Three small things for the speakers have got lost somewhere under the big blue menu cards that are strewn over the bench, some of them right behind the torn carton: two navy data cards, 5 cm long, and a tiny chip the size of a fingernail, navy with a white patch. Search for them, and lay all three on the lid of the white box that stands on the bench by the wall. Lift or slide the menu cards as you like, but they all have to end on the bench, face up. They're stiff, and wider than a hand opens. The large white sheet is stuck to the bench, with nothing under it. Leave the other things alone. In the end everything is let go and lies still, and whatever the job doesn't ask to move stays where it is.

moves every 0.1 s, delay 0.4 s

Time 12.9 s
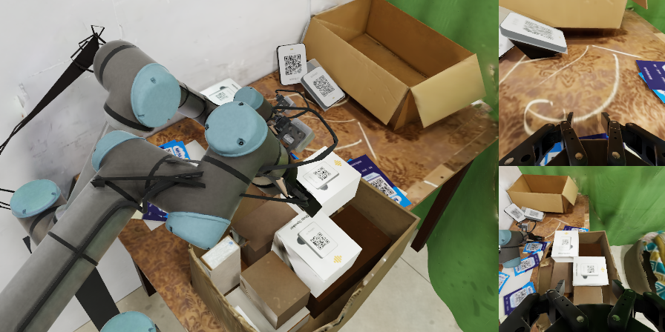C550 R522678382535588531565501424088 L539778513552582523546496412048

L523474490498532491485
L523475490498532491493
L523476490498532491493
L522477490498532491500
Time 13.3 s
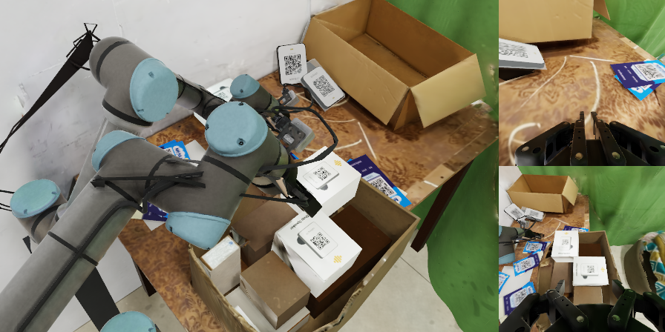C550 R522678382535588531565501424088 L545773510562578506521492403008

L522477490498531491500
L522477490498531491500
L522477490497531491500
L517483493498524493500
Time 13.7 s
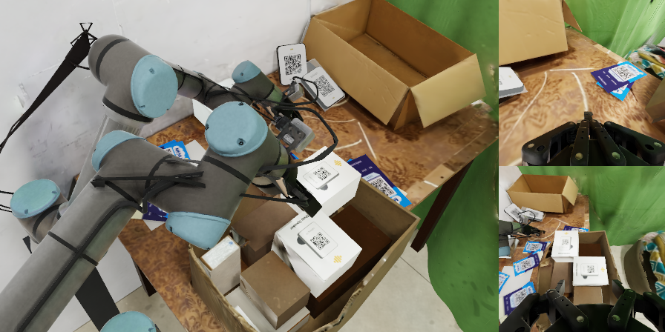C550 R522678382535588531565501424088 L551766507566574488493489401000

L511488495498516495500
L506494498499509497500
L503497499500505499500
hold
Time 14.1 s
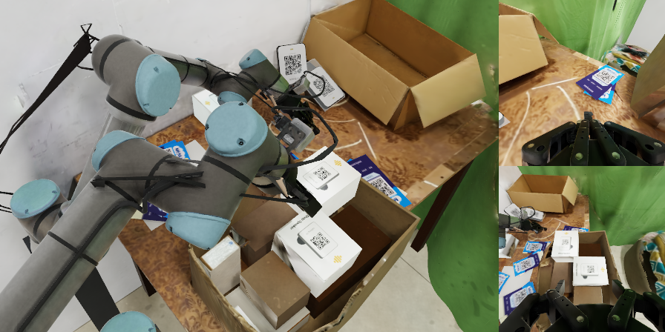C550 R522678382535588531565501424088 L556761505565568468465489407000

hold
hold
hold
L503503497500501500500
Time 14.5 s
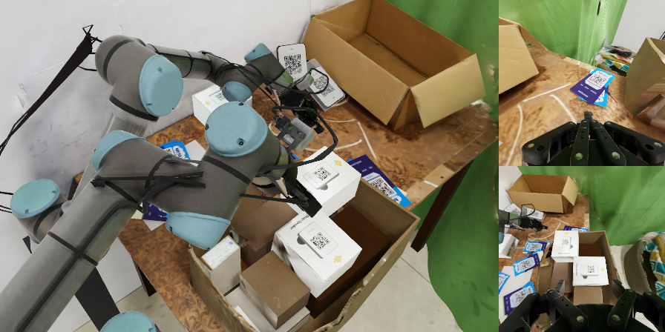C550 R522678382535588531565501424088 L558759504565567463460489409000

L512507490500506499500
L524513479500513499500
L538519464500521498500
L549525449499529496500
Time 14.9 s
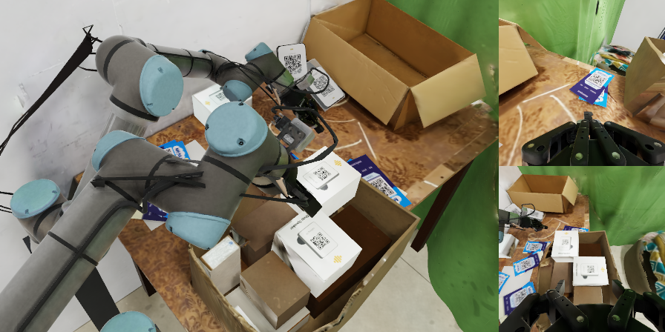C550 R522678382535588531565501424088 L558759504564567463459489409000

L557530433499535494500
L561533420498540492500
L560534409497541491500
L555533403495541489500
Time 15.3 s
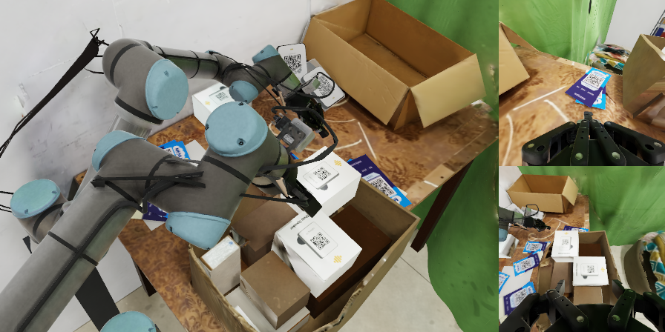C550 R522678382535588531565501424088 L566764497559566453445490417000

L547531402494538489500
L538527407494534489500
L528522419494528490500
L519517437495521492500
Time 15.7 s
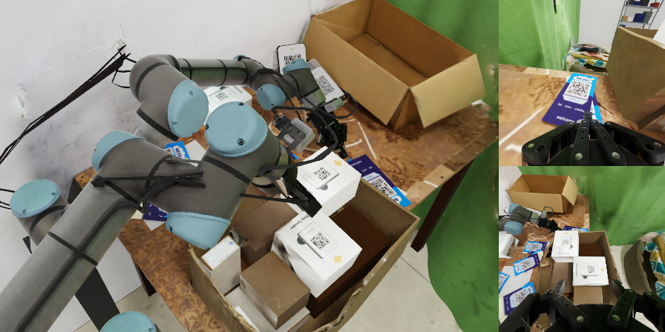C550 R522678382535588531565501424088 L579771480546562436423493437000

L511511458497513495500
L506506475498508497500
L503503487499504499500
L502502494
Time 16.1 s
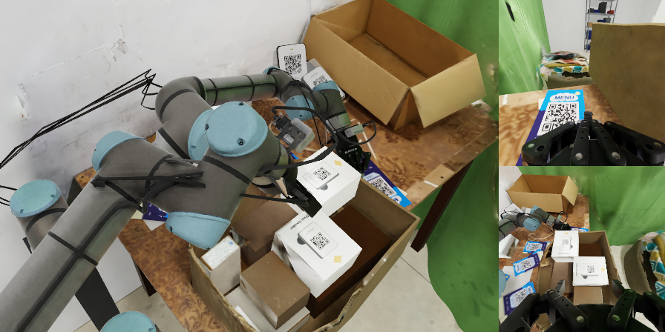C550 R522678382535588531565501424088 L587777458532555423408498461000

L501501497
hold
hold
hold
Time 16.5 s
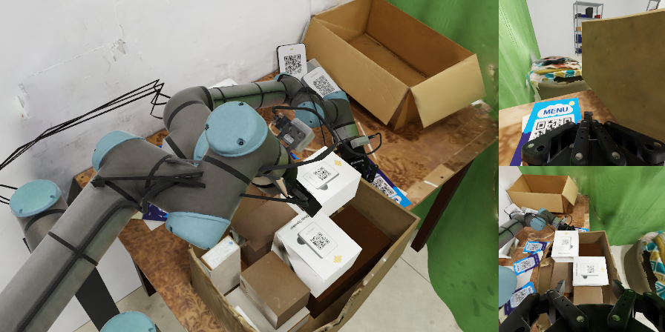C550 R522678382535588531565501424088 L589778452528553420406500467000

hold
hold
L501500497500501500500
L503501492500502499500
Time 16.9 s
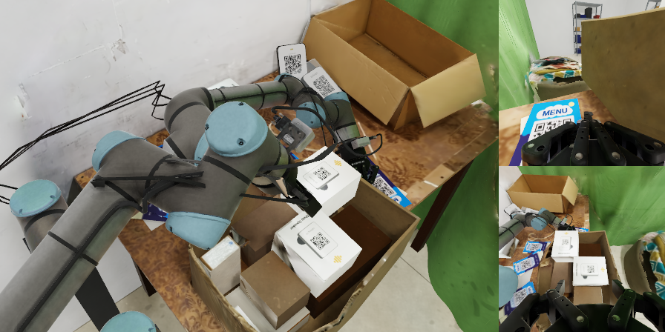C550 R522678382535588531565501424088 L589778452527553420405499468000

L505502487499503499500
L506502483499504499500
L507502481499504499500
L507502481499505499500
L505502485499504500500
L504502489
L502502493
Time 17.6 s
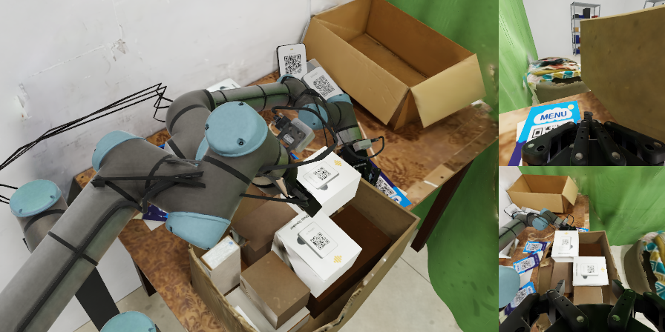C550 R522678382535588531565501424088 L590779448525552419405500470000

L501501495
L501501497
L501501497
L505501500500497500514
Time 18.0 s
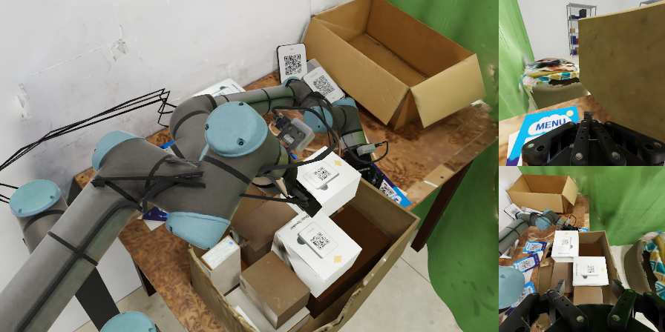C550 R522678382535588531565501424088 L591779445523552418404500473000

L509501503500495500500
L512502505500493500515
L513499506500493499515
L514498506500493499517
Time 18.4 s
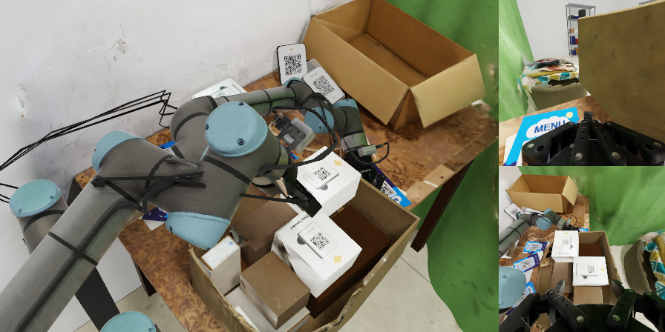C550 R522678382535588531565501424088 L592780445523552417404500473000

L513498507500493499517
L513499507500493499526
L513499508500492500525
L514499509500492500519
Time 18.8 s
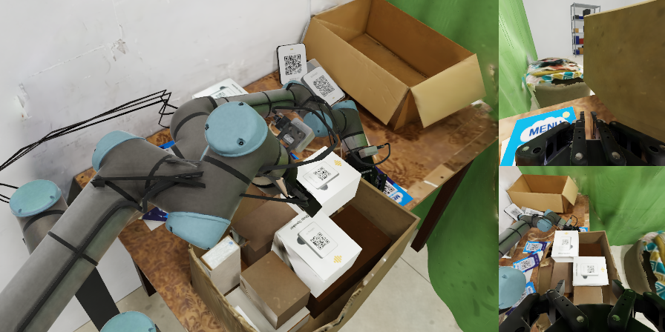C550 R522678382535588531565501424088 L594781445527552419405499468015

L517499511500490500518
L517499512500490500516
L517499511500490499515
L517500511500490500513
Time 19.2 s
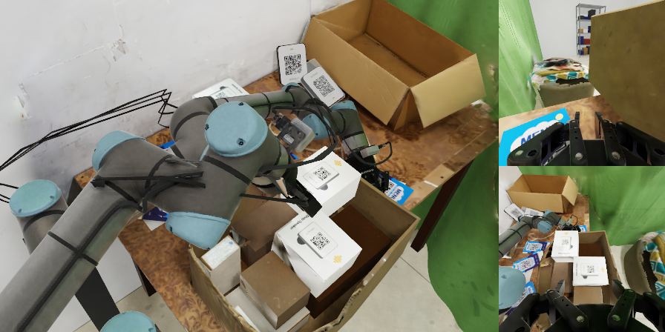C550 R522678382535588531565501424088 L597781446531551420407499463041

L516502511500489500513
L516502511501489500511
L516502512501488500511
L515502512502488501510
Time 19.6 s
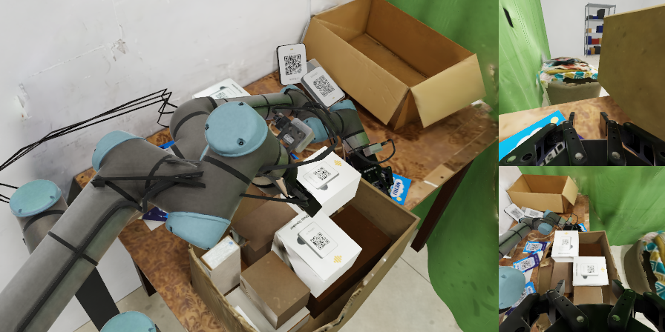C550 R522678382535588531565501424088 L602781449539552424411500455056

L513503513502489501509
L509503515502490501508
L506503517501492501508
L501503518501493501507
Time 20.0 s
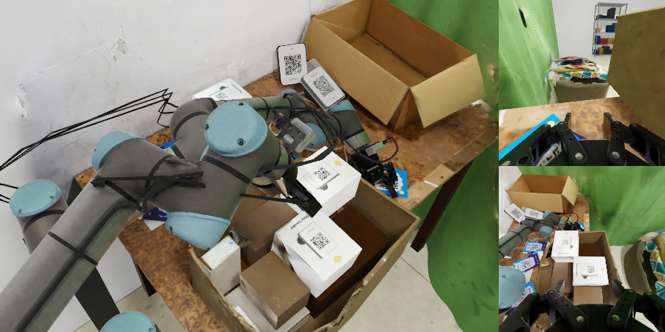C550 R522678382535588531565501424088 L605781452545552428415500447067

L497502519501494501506
L493503518501494501506
L490502518501494501505
L488502518501495501500
